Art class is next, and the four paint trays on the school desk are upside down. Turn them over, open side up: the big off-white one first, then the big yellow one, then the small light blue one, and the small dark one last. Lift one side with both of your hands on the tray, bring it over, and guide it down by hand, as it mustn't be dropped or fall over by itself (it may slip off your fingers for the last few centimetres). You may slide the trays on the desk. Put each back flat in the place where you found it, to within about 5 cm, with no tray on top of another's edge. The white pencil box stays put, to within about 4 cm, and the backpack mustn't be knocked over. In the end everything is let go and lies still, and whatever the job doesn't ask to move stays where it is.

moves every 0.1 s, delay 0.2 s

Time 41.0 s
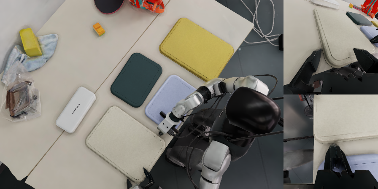C576 R519802277452569445427503568000e575772326 L491800239461544581577467555083e548755214

R498490483501491507500 L518503513503502496500
R498490483500491507500 L516496514504503500500
R498489484499491507500 L514489516506503504500
R497490483498492507500 L512482515506503508500
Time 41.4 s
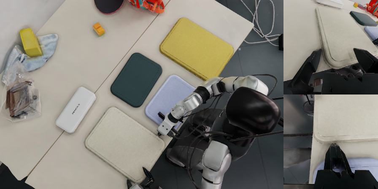C576 R517802277453570447423496563000e573770326 L491801239455547576572470562083e551753212

R496489481498492507500 L510475514507503512500
R494490478499492507500 L507469513505503516500
R493490476499492508500 L506467511503503518500
R493489474499492508500 L507465512501503519500
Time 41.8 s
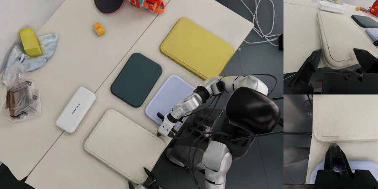C576 R517802277452570447421492560000e572769327 L491798238447543573571476566083e556752211

R493488474499493508500 L508465512499504520500
R493488474499493508500 L511466514497505520500
R493487475499492509500 L512466515496505519500
R493489476500492509500 L514467517497505518500
